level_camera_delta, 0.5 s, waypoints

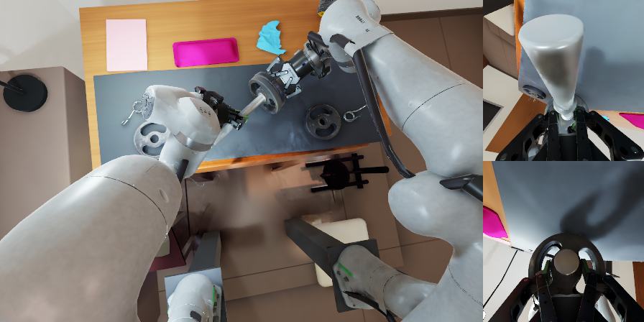R 148 665 313, -65 68 -35, 66 27 -70, 63. L 48 664 214, 64 75 16, -62 37 69, 28. Camera 737, 7 99 8, 100 -7 0

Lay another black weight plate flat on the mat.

R523455543511505514460 L498500495500500500472
